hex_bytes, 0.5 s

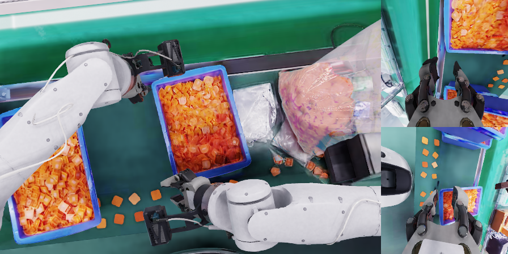R -37 987 63, -58 79 21, -23 -41 89, 34. L -102 987 297, 25 93 27, 24 21 -95, 34. Camera 1151, 0 98 19, 100 0 0

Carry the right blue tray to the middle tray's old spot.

4887DD7A57DB7F07F2B5DA677D5A47800800800B52
